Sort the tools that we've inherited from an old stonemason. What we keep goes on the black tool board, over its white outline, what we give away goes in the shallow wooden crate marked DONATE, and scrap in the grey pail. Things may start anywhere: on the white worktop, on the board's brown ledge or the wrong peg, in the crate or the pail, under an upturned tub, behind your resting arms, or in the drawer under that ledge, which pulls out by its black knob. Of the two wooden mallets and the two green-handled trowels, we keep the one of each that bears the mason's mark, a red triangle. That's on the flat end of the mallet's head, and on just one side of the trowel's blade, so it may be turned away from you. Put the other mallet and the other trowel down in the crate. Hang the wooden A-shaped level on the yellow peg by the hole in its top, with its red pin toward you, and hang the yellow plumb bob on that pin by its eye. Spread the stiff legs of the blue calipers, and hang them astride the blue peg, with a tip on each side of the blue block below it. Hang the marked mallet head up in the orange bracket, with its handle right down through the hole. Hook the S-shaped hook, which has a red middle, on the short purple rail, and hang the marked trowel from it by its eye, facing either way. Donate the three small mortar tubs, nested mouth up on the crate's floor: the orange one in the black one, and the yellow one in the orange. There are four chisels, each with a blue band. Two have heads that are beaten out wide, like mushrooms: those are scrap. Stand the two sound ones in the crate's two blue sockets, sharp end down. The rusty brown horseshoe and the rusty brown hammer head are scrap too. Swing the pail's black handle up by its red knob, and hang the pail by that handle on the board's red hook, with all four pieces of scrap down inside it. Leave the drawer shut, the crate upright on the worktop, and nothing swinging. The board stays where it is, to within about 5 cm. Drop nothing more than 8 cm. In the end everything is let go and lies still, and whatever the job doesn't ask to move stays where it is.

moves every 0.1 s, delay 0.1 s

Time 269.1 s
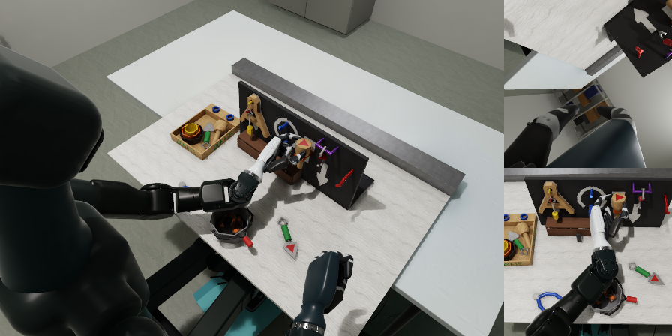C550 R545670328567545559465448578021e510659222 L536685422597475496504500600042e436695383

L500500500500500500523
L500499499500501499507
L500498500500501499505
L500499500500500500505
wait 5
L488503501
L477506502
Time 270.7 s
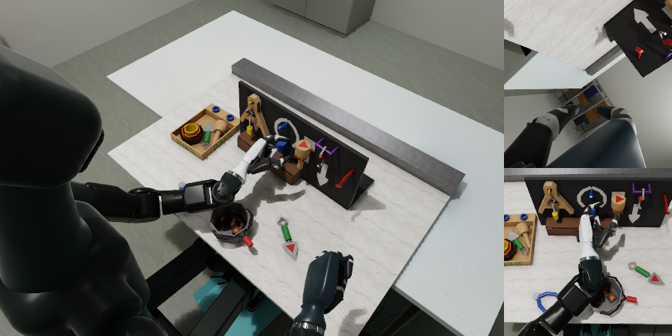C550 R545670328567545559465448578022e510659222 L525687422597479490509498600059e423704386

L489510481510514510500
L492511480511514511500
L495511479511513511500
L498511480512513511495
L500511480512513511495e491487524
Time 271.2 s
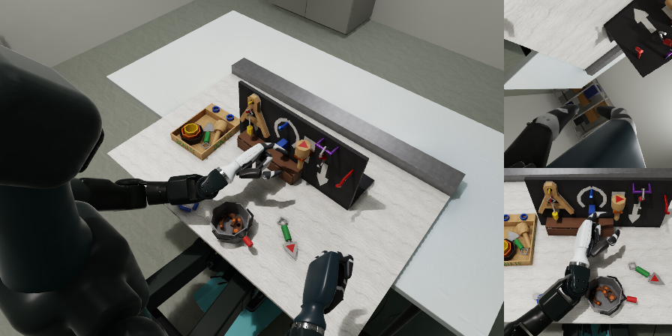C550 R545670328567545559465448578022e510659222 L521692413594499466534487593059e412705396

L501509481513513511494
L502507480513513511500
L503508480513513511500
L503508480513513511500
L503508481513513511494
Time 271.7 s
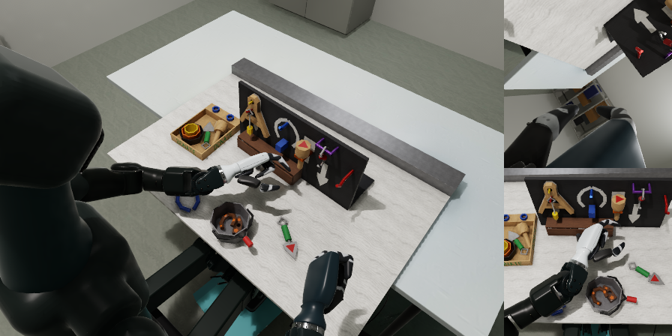C550 R545670328567545559465448578022e510659222 L521698404582525449556479580054e410698406

L504507482513512511494
L504507482513512511495
L504506481514512511500
L504507482514512511500
L504507482514511512500e516482504
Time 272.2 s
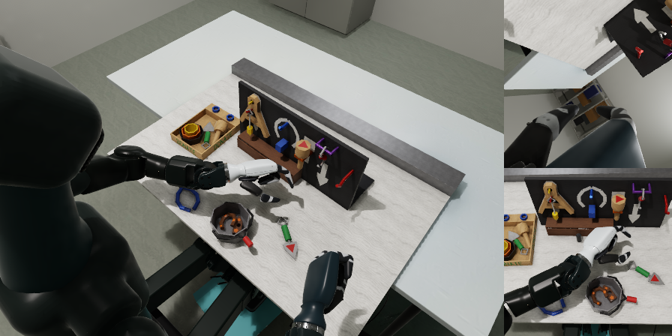C550 R545670328567545559465448578022e510659222 L522703395563551442575477562047e413689413

L504507482515511512500e517483502
L505508482513510511500
L505508480513510511500
L505508480514510511500
L505508481515510511500
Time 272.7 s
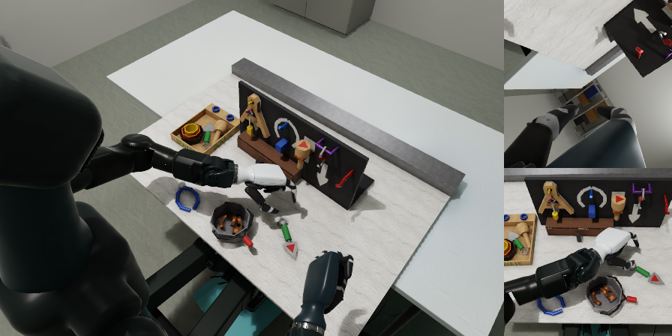C550 R545670328567545559465448578022e510659222 L523708388540575448589483543047e421680414

L505508481516510512500
L504509482516509512500
L504509482516508512500e526487485
L503510484515507511500e523492482
L503510483511505510500
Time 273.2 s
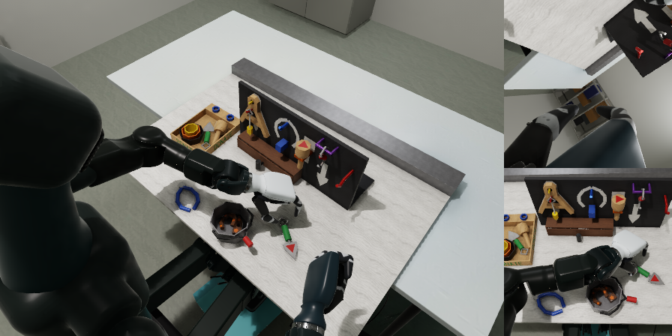C550 R545670328567545559465448578022e510659222 L523714382515593466596494527047e431670411

L503505489507503505500
L503505493504502502500
L501508497
L500510498e500514493
L500510497501501501500e499517492
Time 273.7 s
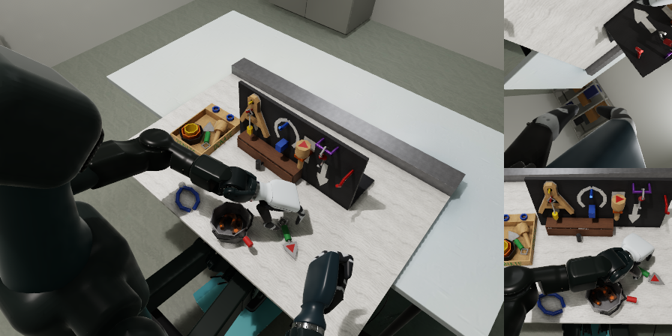C550 R545670328567545559465448578022e510659222 L524716379508596474597498524047e437669406

L499513492
L499512492500501501500
L500509494
L500505496
L500504497e499509495
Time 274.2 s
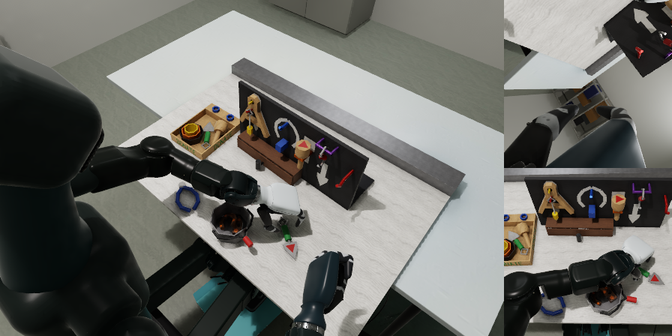C550 R545670328567545559465448578022e510659222 L524719378507597475597499524047e436673404

L500503497e499508496
L499504495
L499503495
L499501497
L500501498
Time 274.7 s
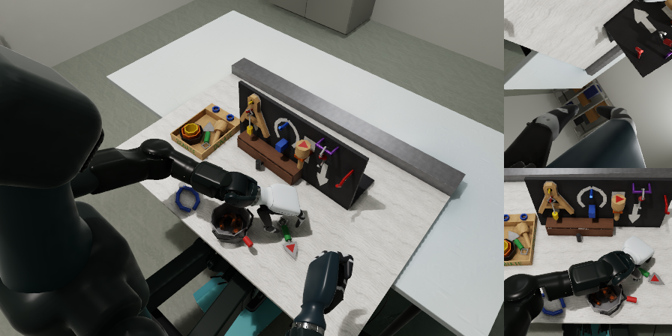C550 R545670328567545559465448578022e510659222 L524720378507597476597499524047e436675403

hold
hold
hold
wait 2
L500506499
L501513498
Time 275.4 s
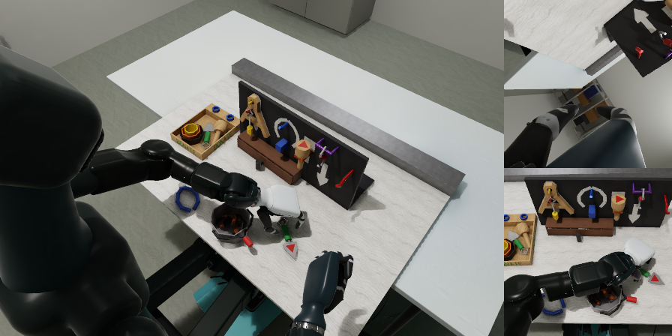C550 R545670328567545559465448578022e510659222 L524721378507597475597499524047e436676403

L501517497
L500517496
L499513497e497517490
L499509498e496517491
L498507497
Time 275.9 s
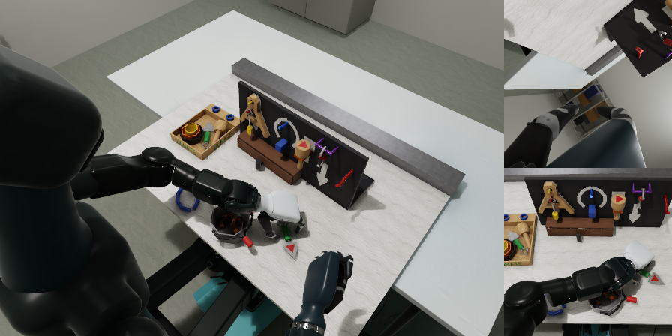C550 R545670328567545559465448578022e510659222 L525727377508597477597498523046e436680400

L499504498
L499502499499500501460
L499501499500500501460
L500501500500500501483
L500500500500500500486
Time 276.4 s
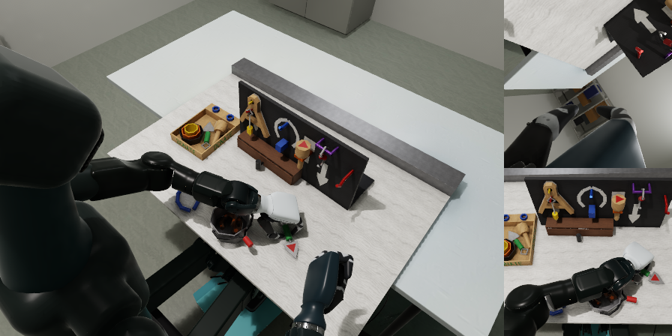C550 R545670328567545559465448578022e510659222 L525727377507597475597499523018e435682399

L500500500500500500486
L500500500500500500486
L500488500
L500476500
L501468500
L503463503e502492504
L503475503e501498501
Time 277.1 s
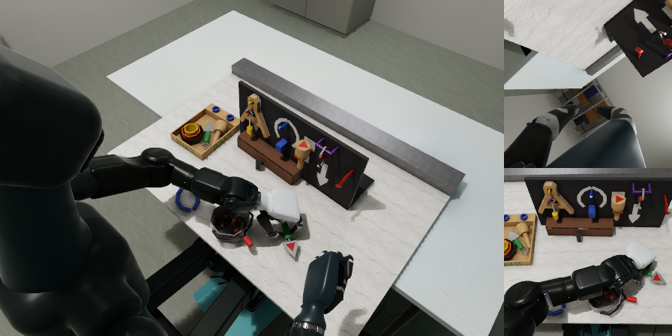C550 R545670328567545559465448578022e510659222 L524721376505597476597501523018e436680400

L502488500
L500497500
hold
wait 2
L502496504506504496490
L504492507511508493490
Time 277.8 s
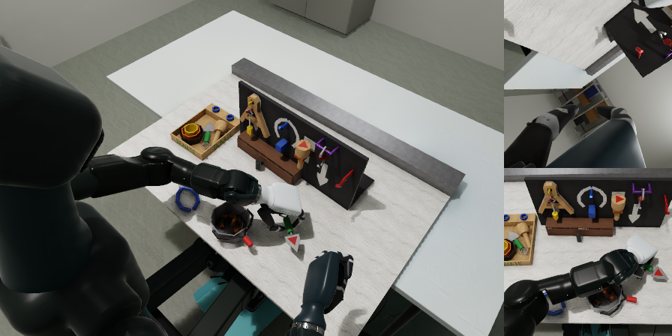C550 R545670328567545559465448578022e510659222 L525716376507597476597498523018e436679401

L505491509514510492490
L505490511515510491490e494501506
L505488510515510491490e494502506
L504489508513510492490
L503491510514509492490
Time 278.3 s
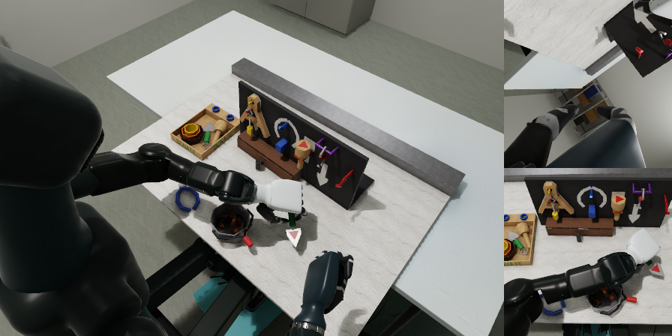C550 R545670328567545559465448578022e510659222 L527712380519598498598481503018e434678404

L503491511515509492490
L504489510515510493490
L504488510516510493490
L504487511516510493490
L504488510516510494490
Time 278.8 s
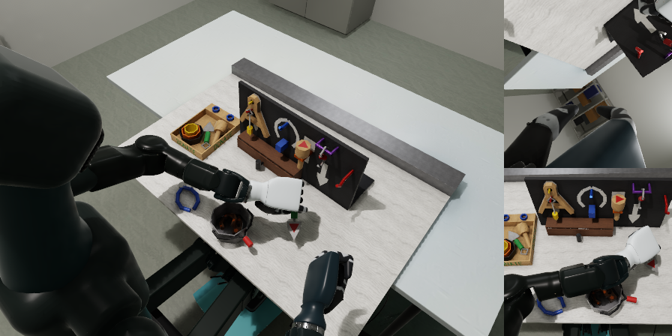C550 R545670328567545559465448578022e510659222 L529708385533593519594471481018e432675408

L504488511517509495490
L504487511517509495490
L504487511517509495490
L504487512517509495490
L505488512517509496490
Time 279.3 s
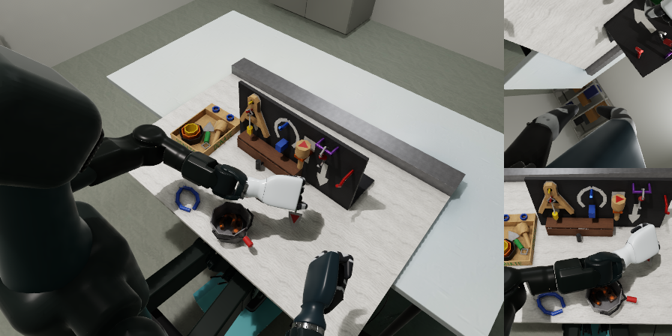C550 R545670328567545559465448578022e510659222 L531703389545581537586471458018e431669412

L505488512518509496490
L505488514518508497490
L505488514518507498490
L507487514519507498490
L508487514519507498490
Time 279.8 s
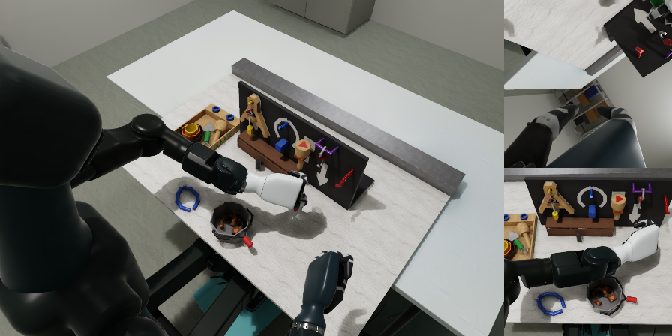C550 R545670328567545559465448578022e510659222 L533698393556565552577482439017e432662414

L507489514517505499490
L507491514515504500490
L509493513510503500490
L511495513506501500490
L508496510503500500490
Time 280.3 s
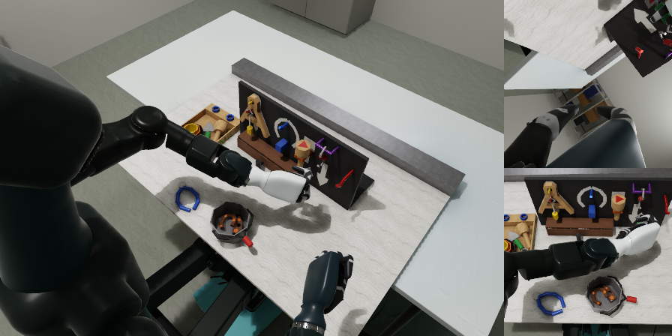C550 R545670328567545559465448578022e510659222 L536695400561551561572497431017e434656414

L507497505
L507498504
L508498506
L507498506
L507497506
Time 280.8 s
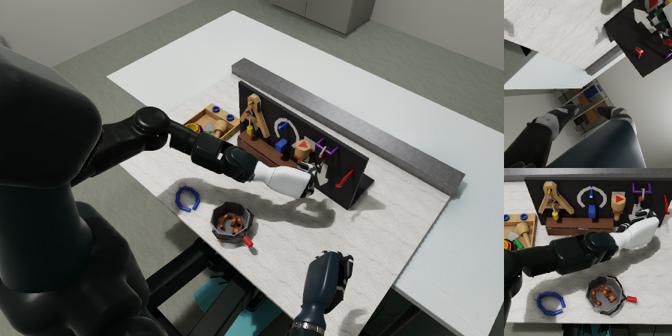C550 R545670328567545559465448578022e510659222 L539695403560550562572498431017e435655412

L507497505
L505498503
L503498501
L502498500
L501498499
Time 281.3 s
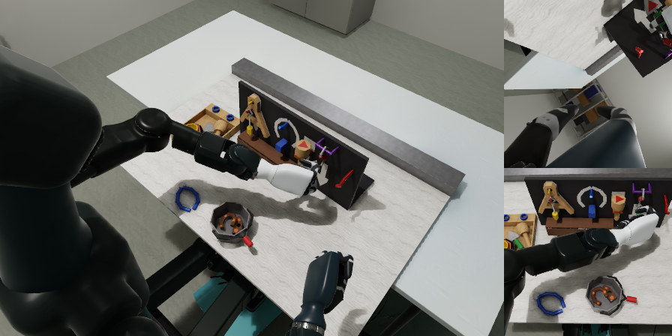C550 R545670328567545559465448578022e510659222 L541695405560550562572498431017e437655411

L501497499
L501497499
L501498500
hold
hold
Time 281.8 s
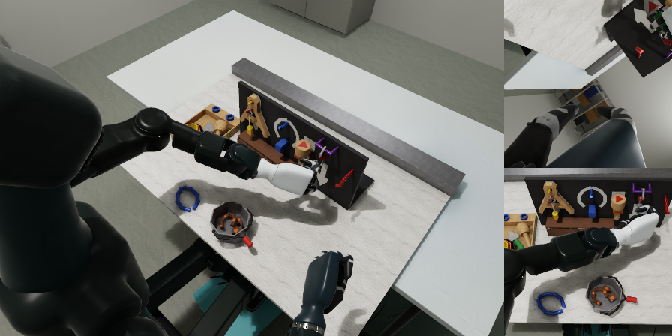C550 R545670328567545559465448578022e510659222 L541694405561550562572498431017e437655411

hold
L501501499
L502503499500500501490
L502504499
L502504499500499502490
L502505501
L503505502
L503506504
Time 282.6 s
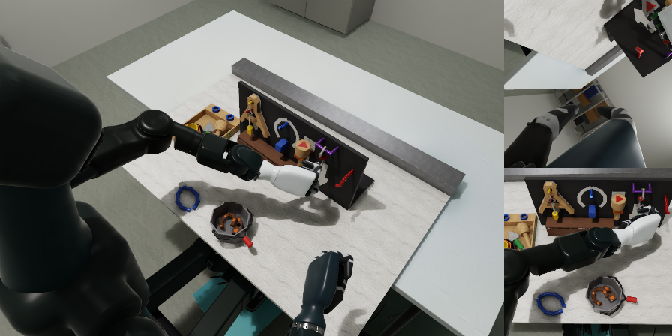C550 R545670328567545559465448578022e510659222 L542695404560551562572500431017e438655410

L502508504
L502508504
L502507504500500499490
L502506504501500498490
L502507504501499498490
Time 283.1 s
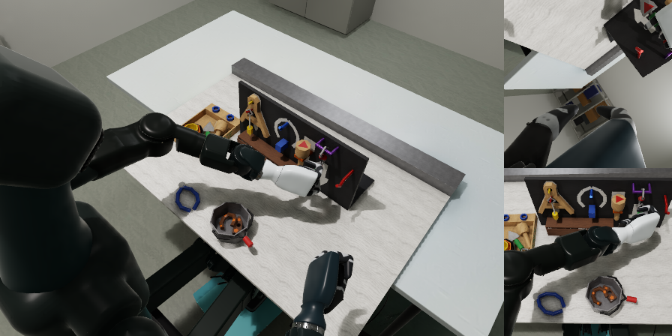C550 R545670328567545559465448578022e510659222 L544697406560550563572500431017e439657408

L502507504501499498490
L502507503501500498490
L502507503501500499490
L502507503501499499490
L501505502
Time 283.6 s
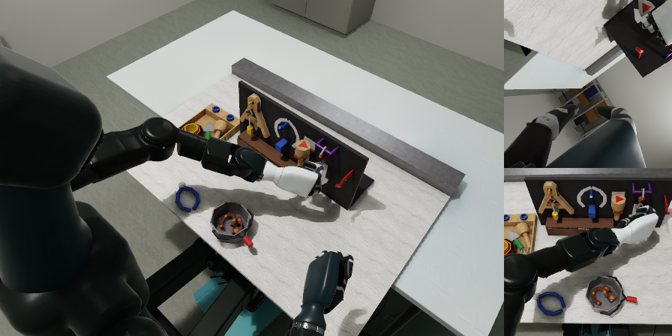C550 R545670328567545559465448578022e510659222 L545699408561546564572500431017e440659407

L500504501
L499503501
L499503501
L499502500
L499502500
hold
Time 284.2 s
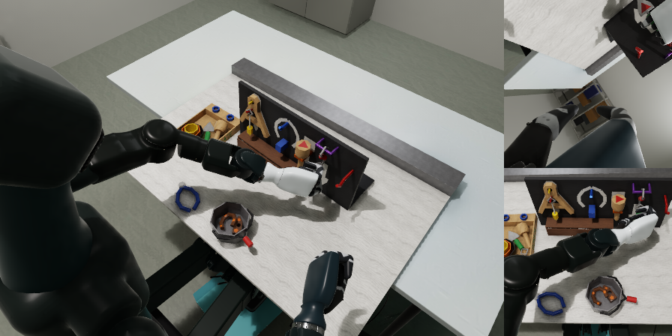C550 R545670328567545559465448578022e510659222 L546700408561545565573500431017e440660406

hold
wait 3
L500501501501500499490
L501502502
L501503502502500499490
L501502502
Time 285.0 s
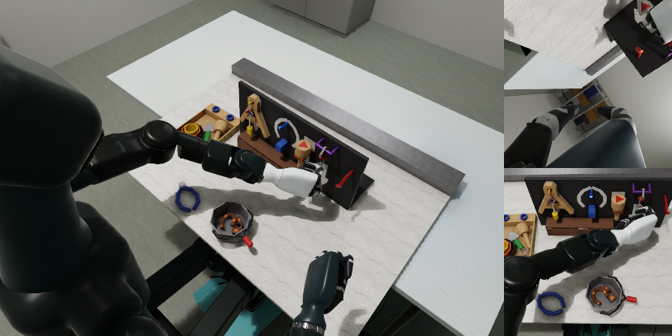C550 R545670328567545559465448578022e510659222 L545700409562544565573500431017e440661406

L501501500502501498490
L501501500
L502501501502500498490
L502501500
L502501500502500499490
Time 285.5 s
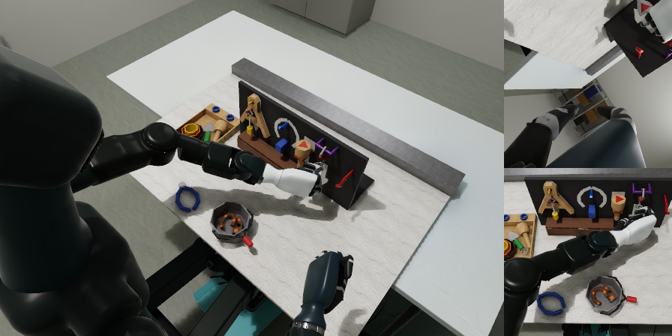C550 R545670328567545559465448578022e510659222 L546700409563541566572500431017e440662405

hold
L501501500502500498490
L502501500502500498490
L501502501502500498490
L502501501
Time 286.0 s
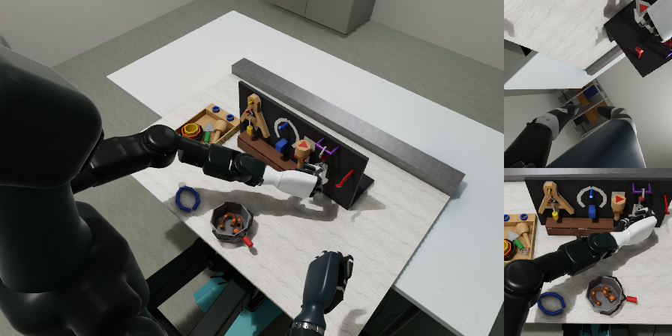C550 R545670328567545559465448578022e510659222 L547701409564537567572500431017e441663404

L501502502501500498490
L501502501502500498490
L501502500
L502502500502500499490
L502500501
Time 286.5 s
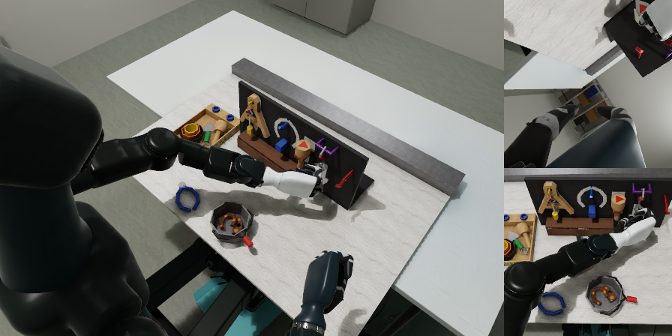C550 R545670328567545559465448578022e510659222 L547701410565534568573500431017e441665403

L501502500502500498490
L501501500
L501502500502500499490
L502501501
L502501501502500498490e499509496
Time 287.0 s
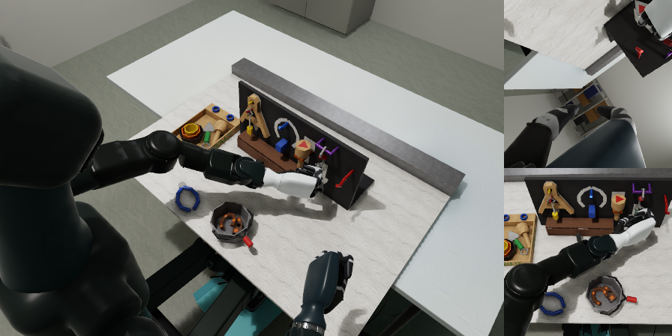C550 R545670328567545559465448578022e510659222 L547702411566531569573500431017e441666402

L502501500e499510496
L501504500499499498490
L501503501500500498490
L501502501502500499490
L501504501
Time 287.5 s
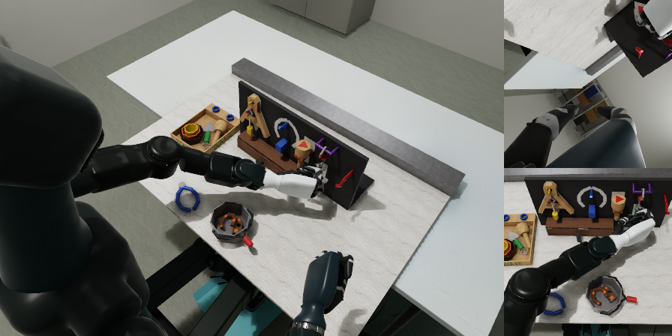C550 R545670328567545559465448578023e510659222 L548702412567526570572500431017e441669400

L501505500
L500504499
L500504499
L500503499
L500503499
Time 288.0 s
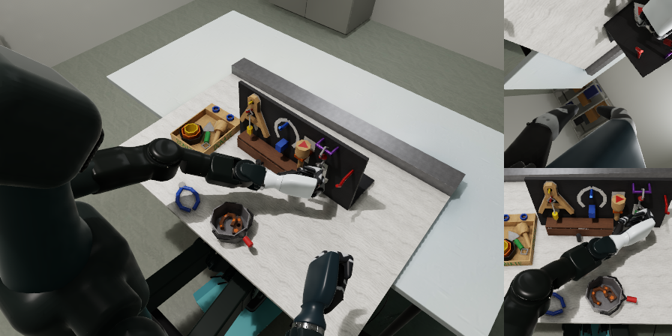C550 R545670328567545559465448578023e510659222 L549702412567525570573499431017e442670399

L499503499
L499503499
L499503500
L499503500
L499503499
L499502500
L499502501
L499502500
L500502500
L500502500
L499502500
L499502499499500500535
L500502501499500500535
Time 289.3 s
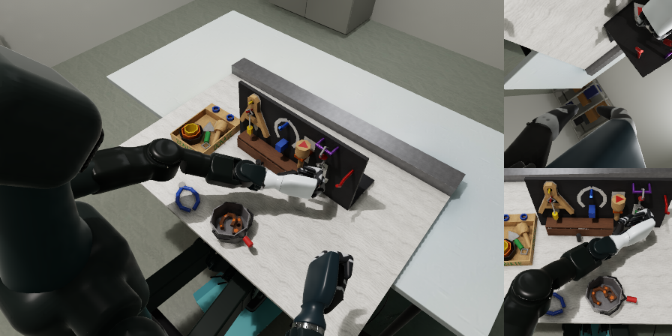C550 R545670328567545559465448578023e510659222 L549702412567525570573499431019e442670399

L500501501500500500524
L502492501501500498507
L503491500
L503493500
L502495500
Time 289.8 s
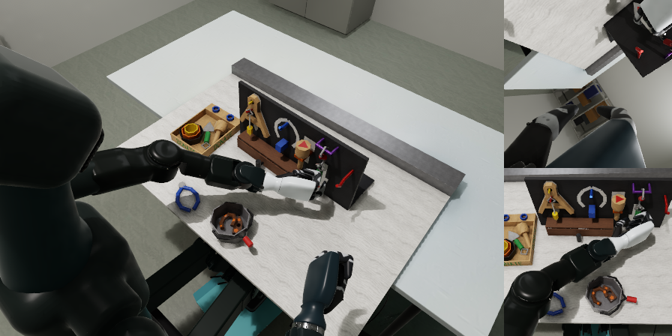C550 R545670328567545559465448578023e510659222 L548705412566527570573500431042e442671399

L501496500
L501498499
hold
hold
hold
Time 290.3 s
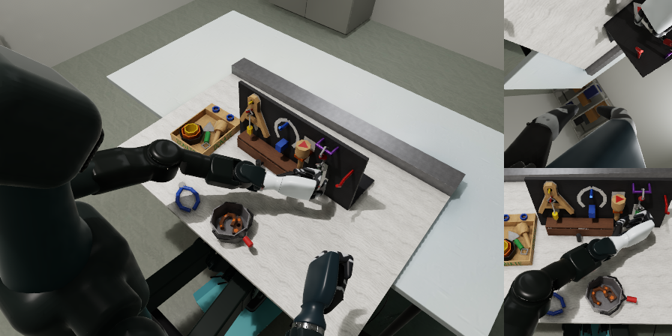C550 R545670328567545559465448578023e510659222 L548704412566526570573500431042e441670400

hold
L492496491
L485493483
L481492478
L479492481
L479495487493499499500
L478498492487498497500
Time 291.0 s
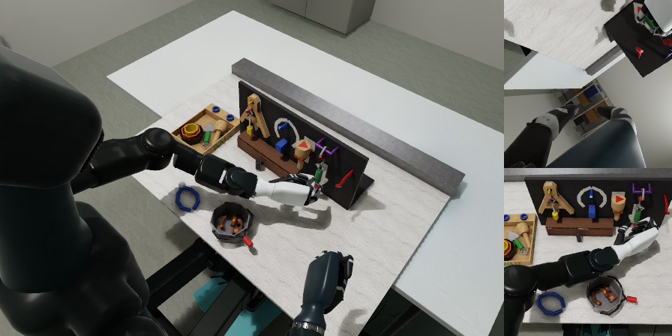C550 R545670328567545559465448578023e510659222 L542700403567526570573498431042e436668407

L475501499482495497496
L471506502480494499500
L469506502480493499500e470523513
L468506503480492499500e469525511
L466509504480492500495
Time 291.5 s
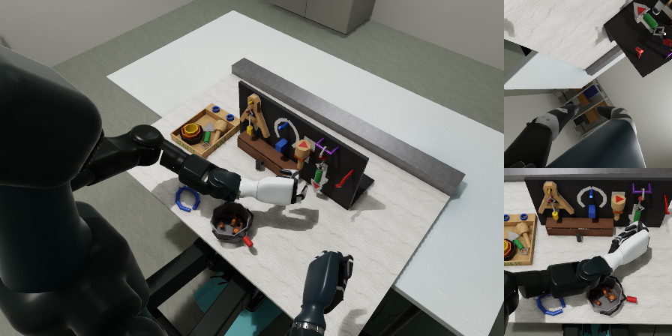C550 R545670328567545559465448578023e510659222 L530699401563543565577476441042e426673414

L465510505480492501495
L464509506481491502494
L463508506481491502495
L462507505481491502494e467521504
L461507506481491503500e466522502
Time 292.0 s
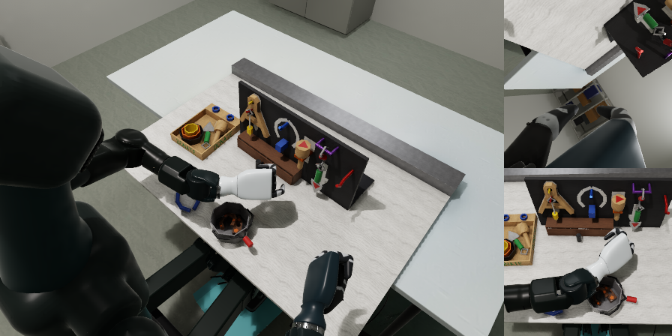C550 R545670328567545559465448578023e510659222 L515702403553563556585462463035e413680418

L459509506481491504494
L458509506482491504500
L472507505489494503500
L472506505490494503500
L467506505487492505500e475514497
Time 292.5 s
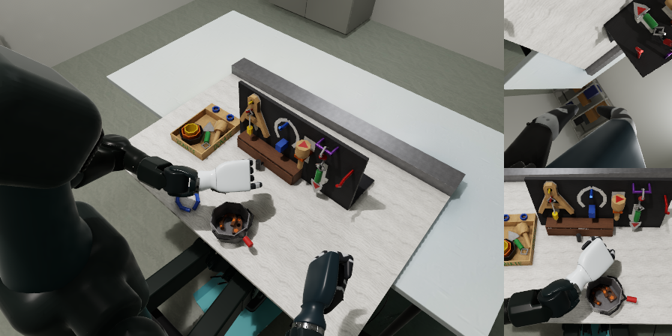C550 R545670328567545559465448578023e510659222 L499704405543579543590460485028e400687420

L471505504490493504495e478515496
L470506504490493504491
L465508503488493506493
L468506505490494505500
L467505507491493504500e476509496
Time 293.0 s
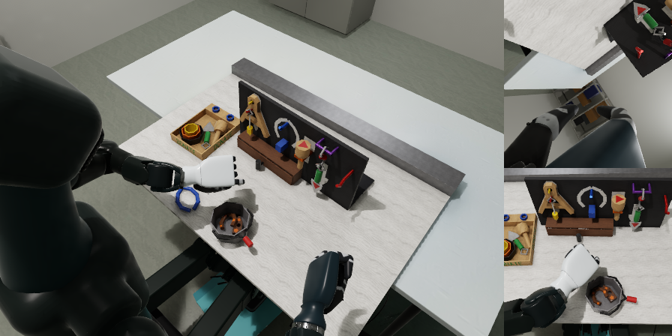C550 R545670328567545559465448578023e510659222 L485706406532589532594466503020e391691419

L463506506490492506500e474511494
L464507504490492506500
L464507504491493506500
L462508504490492507500
L464507506491492507500
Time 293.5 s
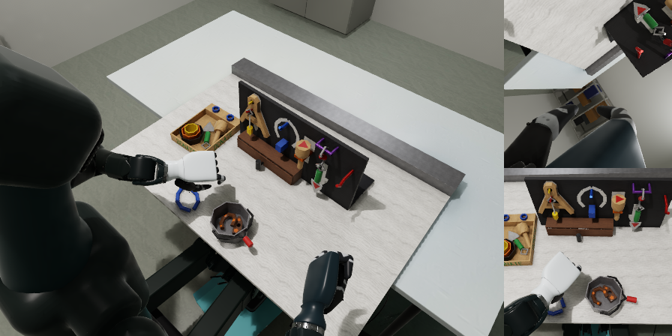C550 R545670328567545559465448578023e510659222 L469708408520596520595476519020e381693418

L464508506491492507500e479505496
L464509505491491508500e479506494
L468510504492492507500
L475511503493493507500
L478511503493493507500
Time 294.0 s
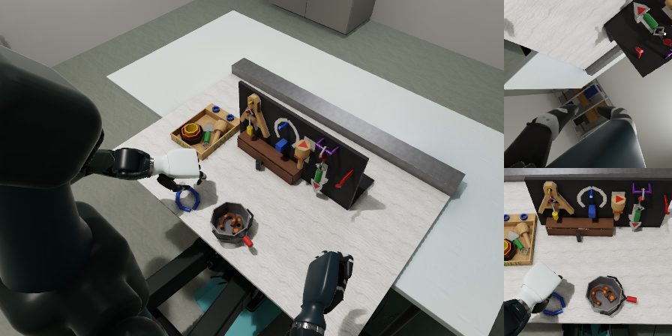C550 R545670328567545559465448578023e510659222 L454712410506600507594492534020e372694418

L483510502494494505500
L490511501497497502500
L494513500
L496513500
L497512501e496510491
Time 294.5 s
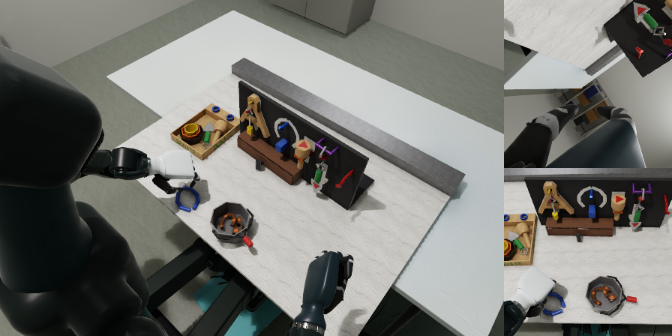C550 R545670328567545559465448578023e510659222 L449716410502600500592498540020e369695416

L497511501e497510491
L498511500
L499510500
L499508499
L498505499
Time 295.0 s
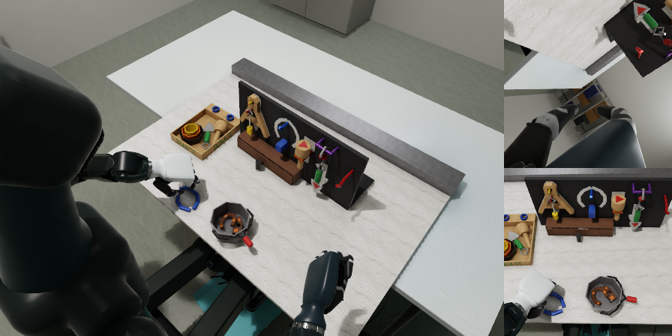C550 R545670328567545559465448578023e510659222 L448720411501600501591499540020e367697414

L499503499
L499502500
hold
L499502500
hold
hold
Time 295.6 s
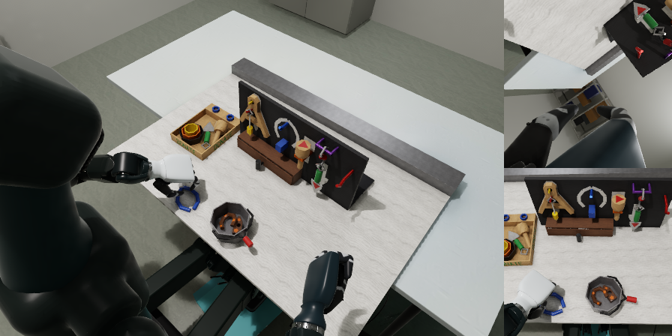C550 R545670328567545559465448578023e510659222 L448720411501600501592499540020e366698413

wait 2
L500505500
L500510500
L499512499
L499508498
L500507498
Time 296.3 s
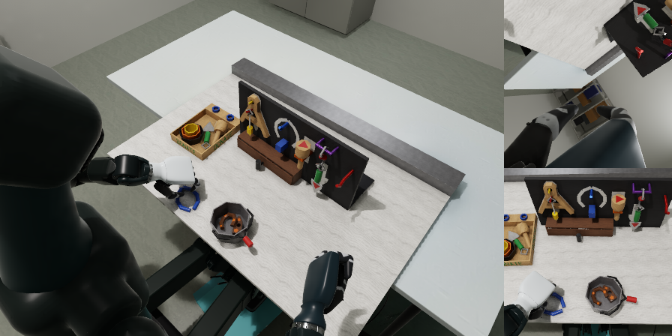C550 R545670328567545559465448578023e510659222 L448723411501600501591499540019e365699412

L501507499
L500509499
L500506499e500507493
L500505498e501507493
L500505498
